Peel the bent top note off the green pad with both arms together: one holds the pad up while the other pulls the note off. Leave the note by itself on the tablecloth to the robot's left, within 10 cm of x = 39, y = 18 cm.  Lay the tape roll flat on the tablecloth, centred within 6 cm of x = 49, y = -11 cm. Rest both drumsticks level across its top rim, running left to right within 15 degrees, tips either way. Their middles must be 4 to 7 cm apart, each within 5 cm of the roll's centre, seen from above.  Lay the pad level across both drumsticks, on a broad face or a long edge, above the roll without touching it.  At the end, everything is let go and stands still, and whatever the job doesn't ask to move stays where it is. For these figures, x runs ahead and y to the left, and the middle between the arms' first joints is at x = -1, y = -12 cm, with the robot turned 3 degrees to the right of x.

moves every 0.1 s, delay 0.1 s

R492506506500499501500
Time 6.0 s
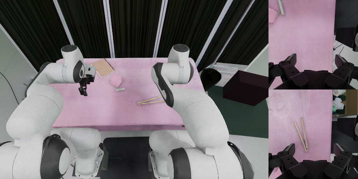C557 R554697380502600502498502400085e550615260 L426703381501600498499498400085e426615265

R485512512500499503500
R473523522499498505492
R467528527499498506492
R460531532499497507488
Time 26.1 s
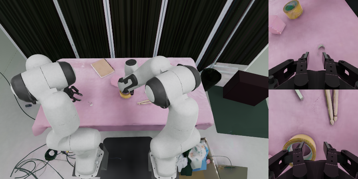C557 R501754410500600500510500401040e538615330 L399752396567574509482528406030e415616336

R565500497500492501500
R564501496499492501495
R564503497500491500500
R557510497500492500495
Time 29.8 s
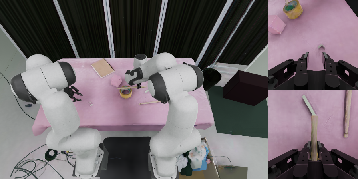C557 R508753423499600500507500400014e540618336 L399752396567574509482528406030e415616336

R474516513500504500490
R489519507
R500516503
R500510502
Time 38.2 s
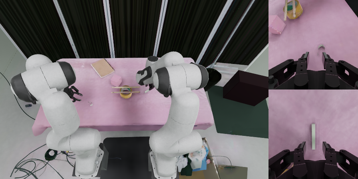C557 R532762426500600500559500419038e547621342 L399752396567574509482528406030e415616336

R501497500
R501497499
R500497499
R500497499
R500497499
R500497498
R500497498
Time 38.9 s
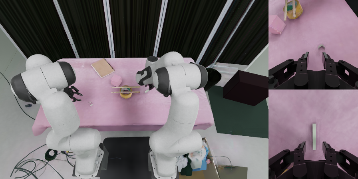C557 R532762427500600500559500419038e547621342 L399752396567574509482528406030e415616336

R500498499
hold
hold
R504509502
R508518506
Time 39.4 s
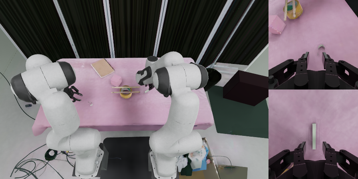C557 R532762426500600500559500419038e547621343 L399752396567574509482528406030e415616336

R508527507
R505528506
R500518502
R500509502
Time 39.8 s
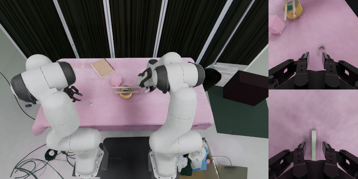C557 R534772428499600499559500419038e548626349 L399752396567574509482528406030e415616336

R501502502501500500462
R501501501500500500462
R501501500500500500466
R500500500500500499475
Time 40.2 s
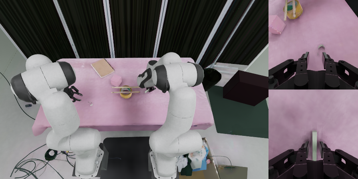C557 R534774428499600500559500419025e548627350 L399752396567574509482528406030e415616336

R500500501500500499485
R500500500500500500491
R501500500500500500491
R501500500500500500491
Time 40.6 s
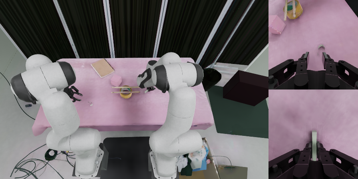C557 R534774428500600500559500419009e547627351 L399752396567574509482528406030e415616336

hold
hold
R500489500500498500491
R500477500500496500491
R494459499500488500491
